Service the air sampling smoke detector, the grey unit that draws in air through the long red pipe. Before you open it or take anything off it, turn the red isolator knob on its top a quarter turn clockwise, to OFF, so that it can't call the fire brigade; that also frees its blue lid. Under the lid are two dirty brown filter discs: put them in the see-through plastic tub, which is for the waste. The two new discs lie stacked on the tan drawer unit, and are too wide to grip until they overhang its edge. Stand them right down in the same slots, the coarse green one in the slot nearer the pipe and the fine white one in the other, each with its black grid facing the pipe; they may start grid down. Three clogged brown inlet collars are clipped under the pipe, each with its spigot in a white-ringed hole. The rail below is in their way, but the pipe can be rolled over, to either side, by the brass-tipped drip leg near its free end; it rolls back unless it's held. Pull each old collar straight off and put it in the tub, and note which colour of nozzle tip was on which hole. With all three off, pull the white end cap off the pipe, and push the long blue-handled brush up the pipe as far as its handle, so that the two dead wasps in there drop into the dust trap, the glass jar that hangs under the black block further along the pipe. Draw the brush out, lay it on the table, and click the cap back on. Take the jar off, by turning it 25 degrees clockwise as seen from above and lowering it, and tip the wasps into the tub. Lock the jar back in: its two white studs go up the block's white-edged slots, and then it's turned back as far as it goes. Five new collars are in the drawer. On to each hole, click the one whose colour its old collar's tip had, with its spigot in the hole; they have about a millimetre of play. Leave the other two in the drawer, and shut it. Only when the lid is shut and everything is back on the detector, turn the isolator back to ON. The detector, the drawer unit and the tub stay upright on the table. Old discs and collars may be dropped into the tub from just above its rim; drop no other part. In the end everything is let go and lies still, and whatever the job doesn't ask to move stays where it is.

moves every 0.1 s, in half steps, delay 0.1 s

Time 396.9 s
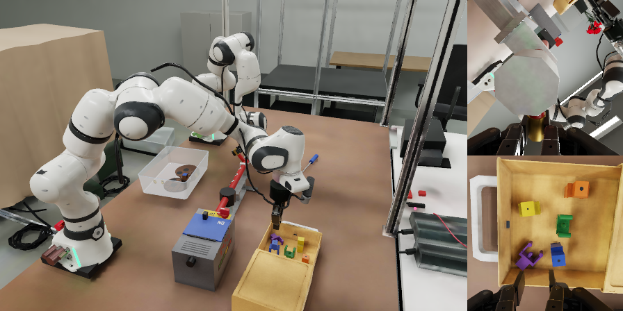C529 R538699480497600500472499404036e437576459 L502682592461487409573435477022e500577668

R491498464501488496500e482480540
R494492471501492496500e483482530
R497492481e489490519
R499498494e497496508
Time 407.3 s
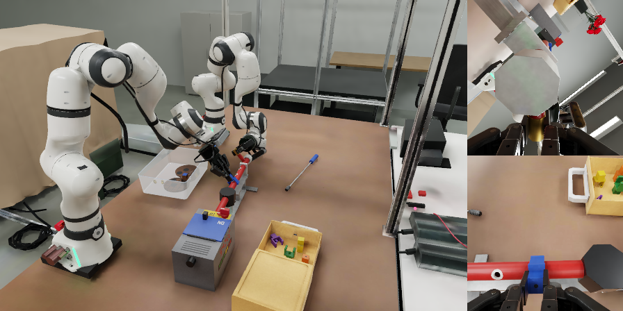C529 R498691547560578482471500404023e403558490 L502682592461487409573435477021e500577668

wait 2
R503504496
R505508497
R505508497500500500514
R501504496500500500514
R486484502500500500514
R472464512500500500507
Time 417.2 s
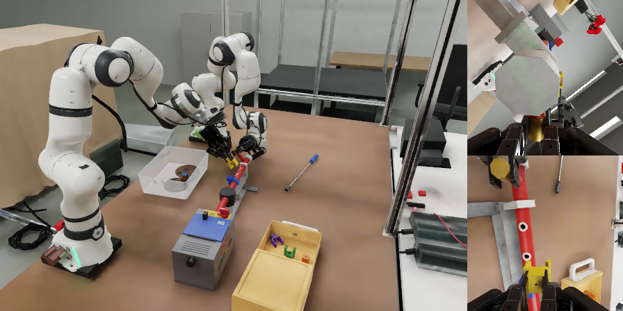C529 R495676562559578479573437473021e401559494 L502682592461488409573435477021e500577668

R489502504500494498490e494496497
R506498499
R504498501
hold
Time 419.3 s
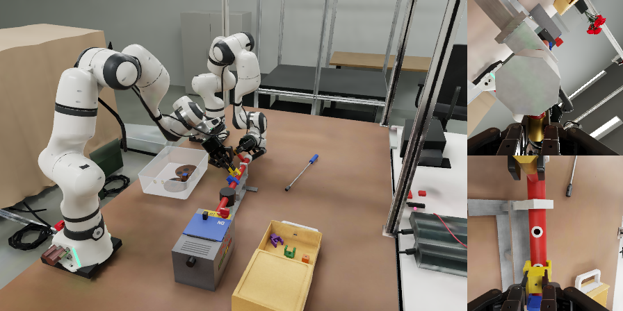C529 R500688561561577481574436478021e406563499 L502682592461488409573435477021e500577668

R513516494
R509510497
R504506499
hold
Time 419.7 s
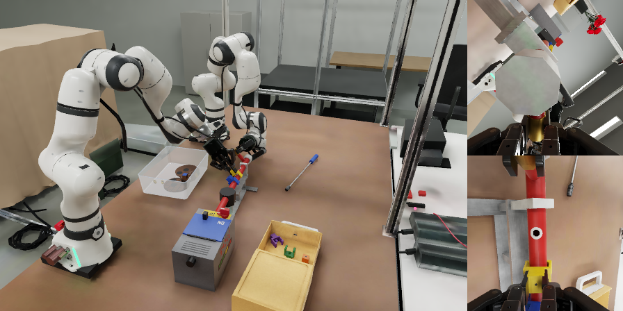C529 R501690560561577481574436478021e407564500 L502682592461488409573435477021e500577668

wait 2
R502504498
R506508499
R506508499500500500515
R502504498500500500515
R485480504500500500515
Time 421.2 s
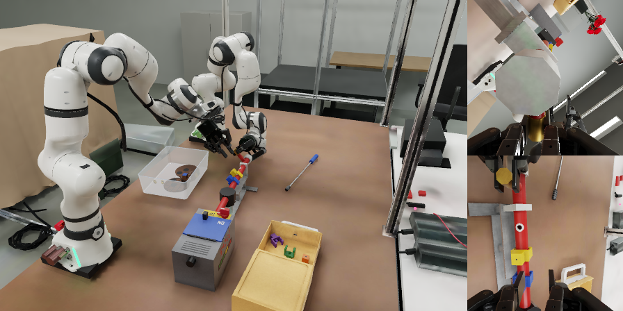C529 R496670562561577481574436478036e398557491 L502682592461488409573435477021e500577668

hold
hold
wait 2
R505502495502504500500e502500498
R521508481508510499500e509502497
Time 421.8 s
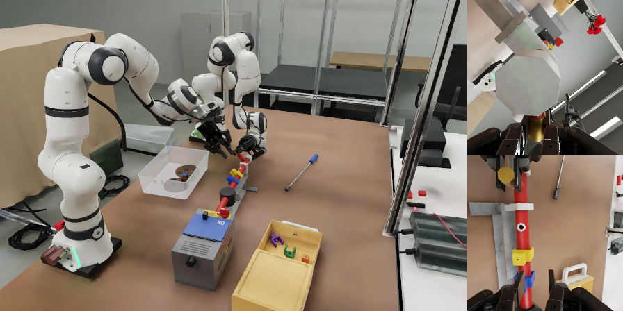C529 R496670562561577480574436477036e400557491 L502682592461488409573435477021e500577668

R545518460514520498500e517504495
R562530441523530497500e526506492
R574536424527538494500e534508489
R581540409531542493500e537508483
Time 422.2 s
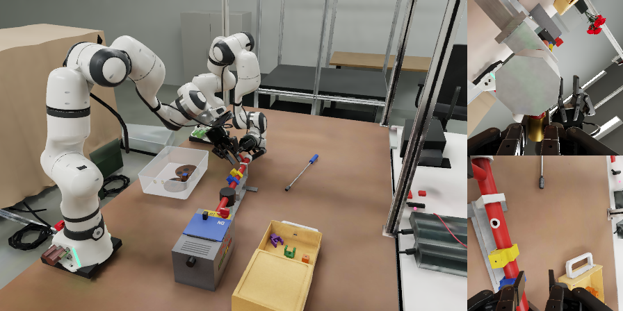C529 R508675549558579479564440451036e404558489 L502682592461488409573435477021e500577668

R584544391534548491500e540510480
R581546379538552492500e542510474
R577544370538556492500e543512470
R567544365538556490500e542512466
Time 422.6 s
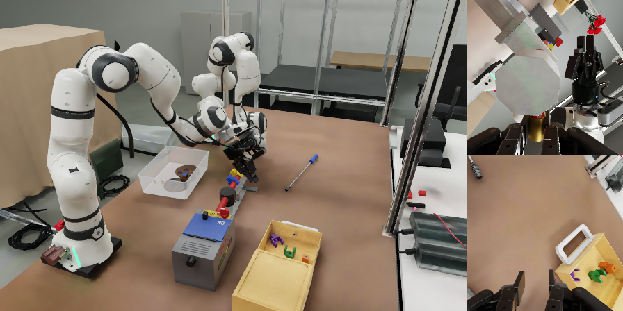C529 R523683526554581478538453420036e411560484 L502682592461488409573435477021e500577668

R558544361538556490500e540512462
R543542363538554490500e537512459
R535536368534552491500e531512458
R522532382530548490500e526510462
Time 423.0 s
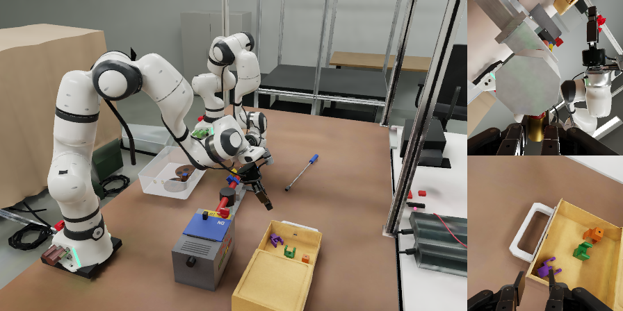C529 R536693492551584479490482402036e420562475 L502682592461488409573435477021e500577668

R514528399526542492500e522510465
R507522416521534493500e517508470
R503516440517524495500e512506477
R501510468509514497500e508504489
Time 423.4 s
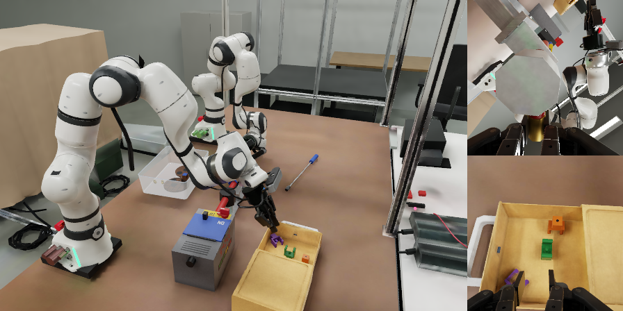C529 R538697474549585479465498406036e423563469 L502682592461488409573435477021e500577668

R500504490e503502496
hold
hold
hold
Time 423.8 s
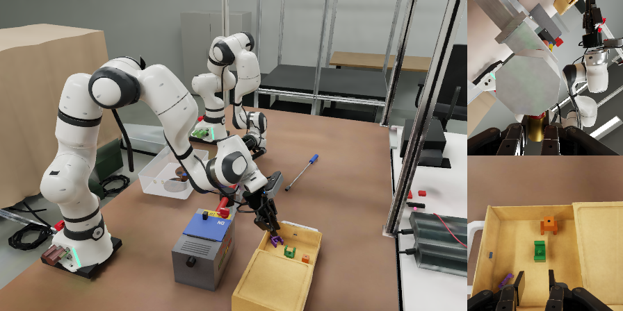C529 R538698472549585479461500408036e425564468 L502682592461488409573435477021e500577668

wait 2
R513522496
R524544490
R534558489
R534554491
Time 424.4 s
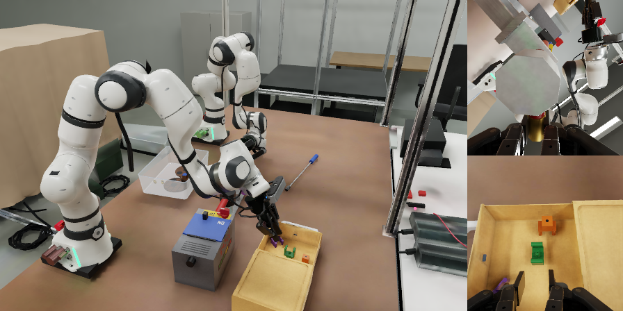C529 R541705470548585479461500408036e430568468 L502682592461488409573435477021e500577668

R532546491
R530548490
R528544490
R526536492
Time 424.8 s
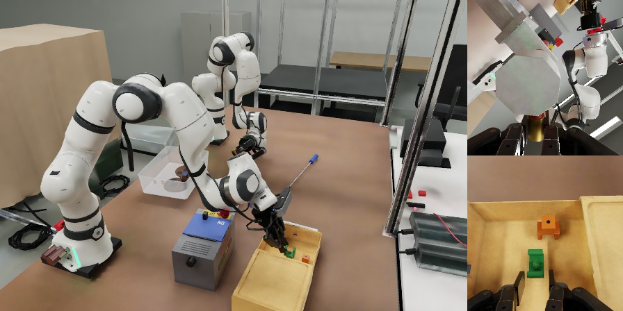C529 R547715467548585479461500408036e438576469 L502682592461488409573435477021e500577668

R521530495
R519532495
R513522496
R508508499
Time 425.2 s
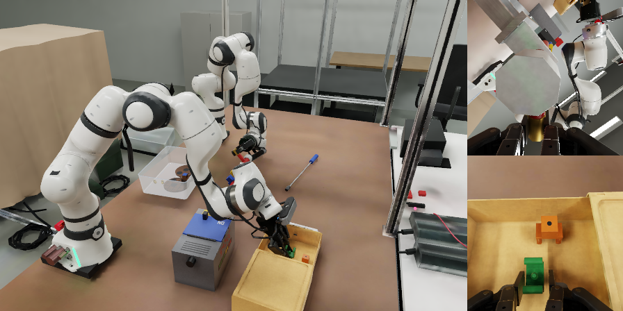C529 R550721466549585479461500408036e442581469 L502682592461488409573435477021e500577668

R502498500500502500464
R500498500500502500464
R500500502500500500468
R500500502500500500477
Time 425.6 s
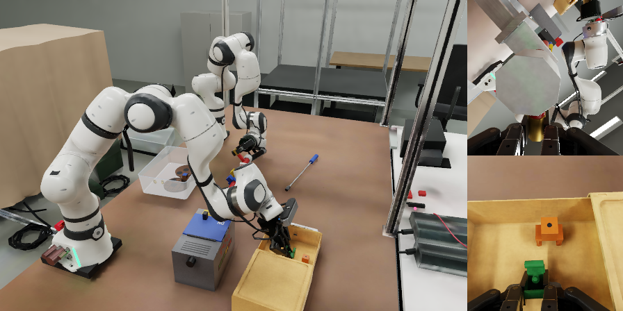C529 R551721466549585479460500408023e442581469 L502682592461488409573435477021e500577668

R491472505500500500477
R483442507500500500477
R479412507
R479410503
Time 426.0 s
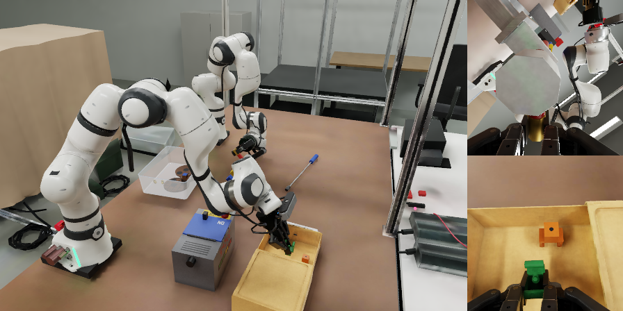C529 R549710468549584479460500408023e437576468 L502682592461488409573435477021e500577668

R485422504
R487430504
R491462503
R496490499
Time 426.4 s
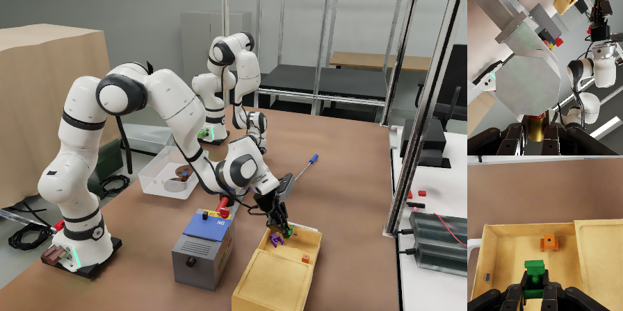C529 R546695468549584478460500408023e428567466 L502682592461488409573435477021e500577668

R500510500
R504504501
R502498500
hold
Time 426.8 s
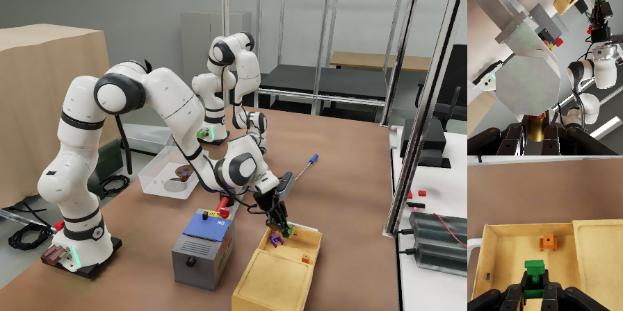C529 R546696468549585479460500408023e427566465 L502682592461488409573435477021e500577668

hold
R490500484498488512490
R481500467495478521490
R474498456494476527490
R473498463492474525490
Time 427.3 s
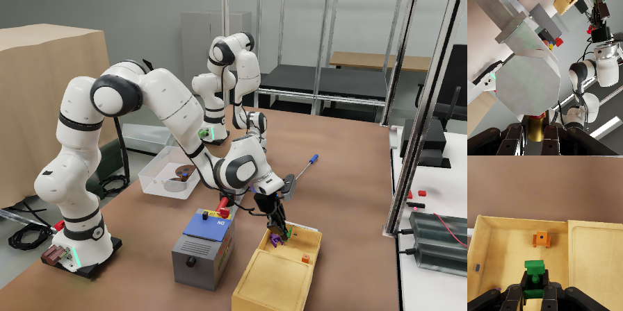C529 R544696463542589481471493405023e427566461 L502682592461488409573435477021e500577668

R475500468492476527490
R478498462492476525490
R480498460492476525490
R479500464494474525490
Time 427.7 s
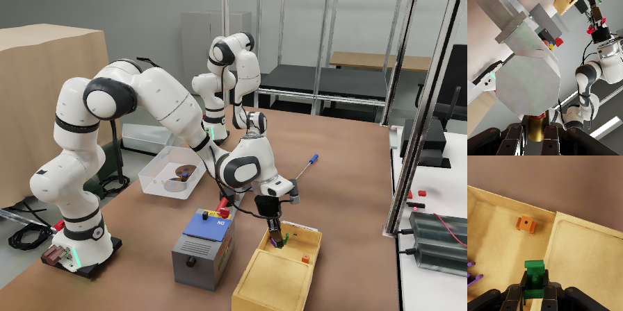C529 R538696455528594481492483402023e425565457 L502682592461488409573435477021e500577668

R478500462494474527490
R479500462492476527490
R480500460492476525490
R481500463492476525490
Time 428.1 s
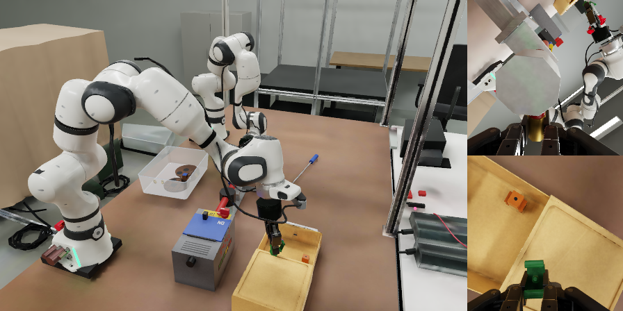C529 R533696445511597479518477404023e426567453 L502682592461488409573435477021e500577668

R480498458492476525490
R480498460492476525490
R479500462492476525490
R480500458490474525490
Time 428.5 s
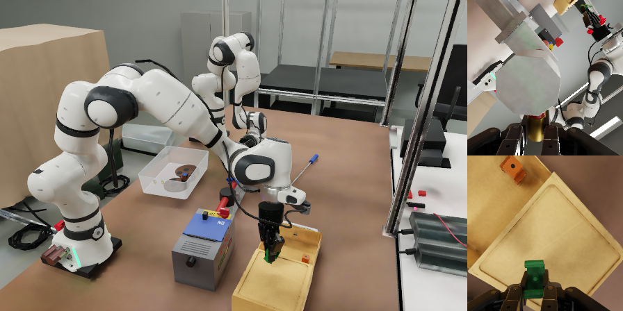C529 R527695437497597475540478411023e428569452 L502682592461488409573435477021e500577668

R482500457490474525490
R480498458490476525490
R480498457492476527490
R480498457490476525490
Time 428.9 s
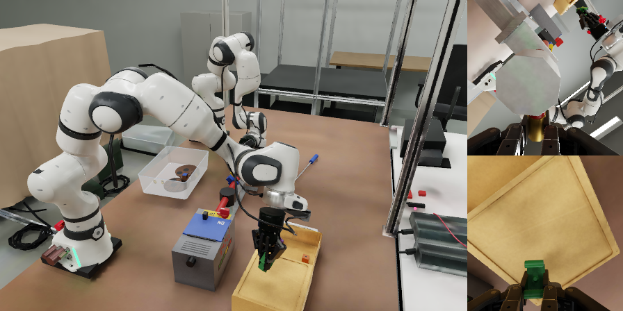C529 R522695428484593467561483422023e431571451 L502682592461488409573435477021e500577668

R482498457490476525490
R480498458490474525490
R482498459490476525490
R482498457490476525490
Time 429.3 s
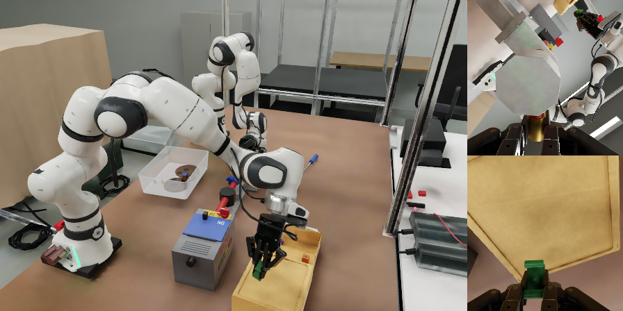C529 R518695420476588459575490435023e433574450 L502682592461488409573435477021e500577668

R484508461491478521490
R487514468491482517490
R493512479495490509490
R500512490497496504490
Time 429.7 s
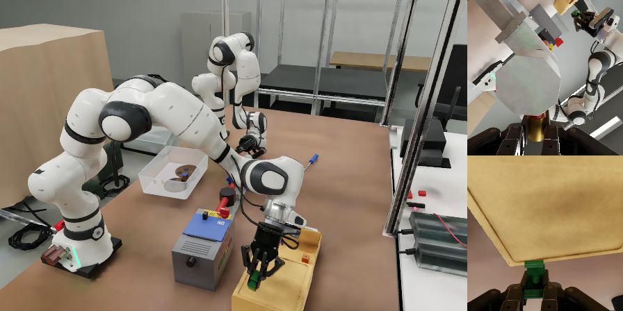C529 R514697413470581450585499447023e436576450 L502682592461488409573435477021e500577668

R503514494
R501520496498498502490
R503514496
R505508497
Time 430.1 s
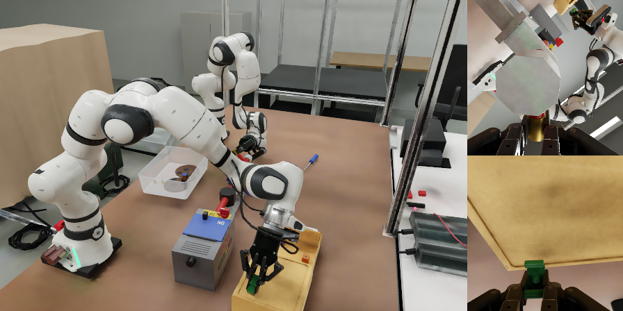C529 R514700413469581450586500448023e437578449 L502682592461488409573435477021e500577668

R505508497
R501516496
R503516496
R505508497
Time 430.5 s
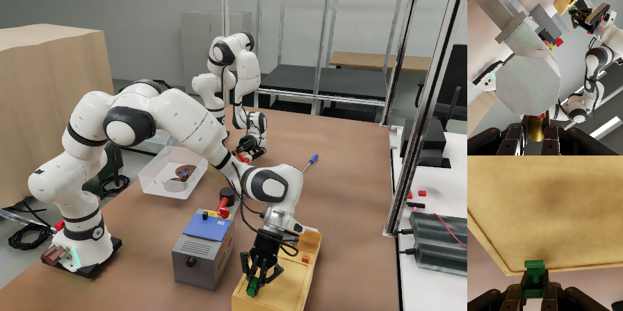C529 R514702413469581450586500448023e438579449 L502682592461488409573435477021e500577668

R504504499
R502502498
R503502496
R503502496
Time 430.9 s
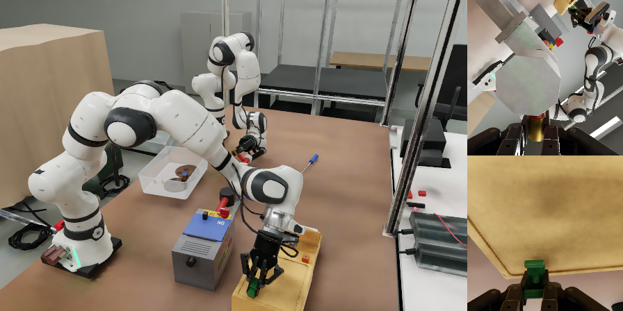C529 R514703413469581449586500448023e439579449 L502682592460488409573435477021e500577668

R503502496
hold
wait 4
R500500500500500500520
R500500500500500500520
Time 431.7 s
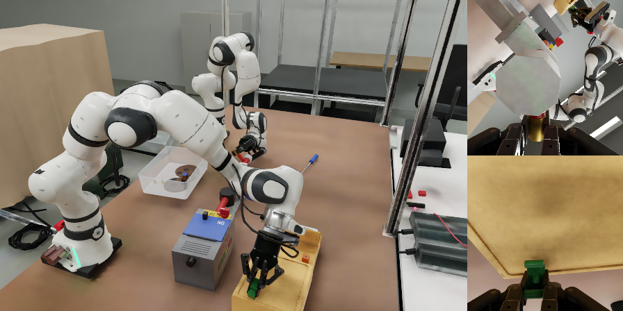C529 R514703412470580449586500448023e438579449 L502682592461488409573435477021e500577668

R500500500513500492520
R500498502529500482512
R494492499536500479500
R490492500533500481500
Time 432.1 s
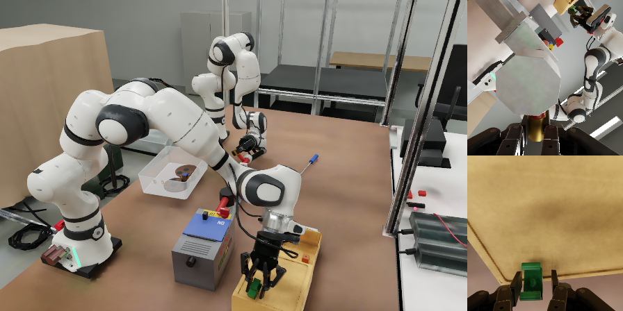C529 R515703411478590463585499448042e433575445 L502682592460488409573435477021e500577668

R496500512533498481500
R497496508536498479500
R494492501536500479500
R493494505535500481500
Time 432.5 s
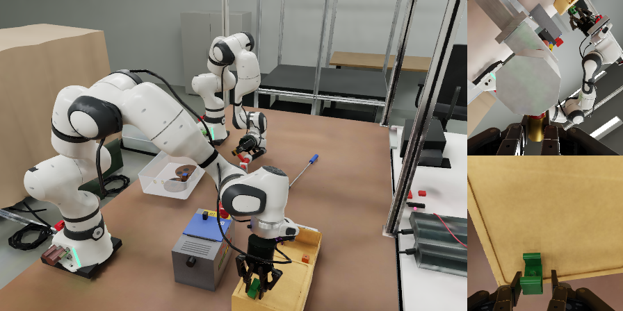C529 R515703412493599486585499448042e424569439 L502682592460488409573435477021e500577668

R496496512533498481500
R496494510533498481500
R497494508534498479500
R497494506536498479500
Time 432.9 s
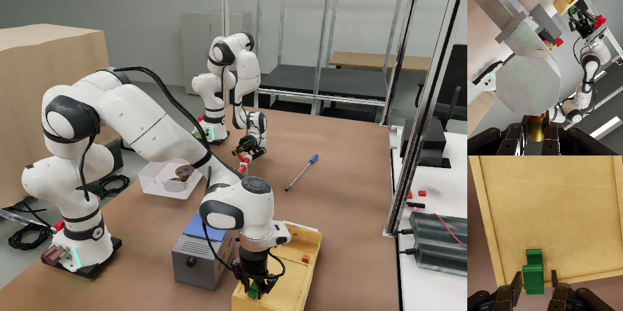C529 R515703413506600508585499448042e417567433 L502682592460488409573435477021e500577668

R499496508536498479500
R499496508536498479500
R501494506534500479500
R499494506534500479500
